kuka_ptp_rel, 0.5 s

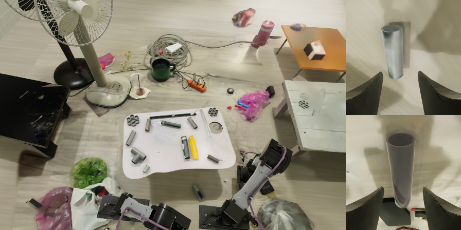R joints -35 143 55 1 1 -29, 219 -408 -209, 4 -4 -100, -11 -99 3, 57. L joints -109 133 28 31 -5 20, -46 11 -182, 0 -27 -96, -78 60 -17, 51. Camera -110 21 985, 55 3 -84, 9 -100 2

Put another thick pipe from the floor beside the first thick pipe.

R: PTP_REL {A1 -0.04, A2 4.10, A3 2.63, A4 0.59, A5 -0.07, A6 0.20}
R: GRIP(56.8)
L: GRIP(51.3)
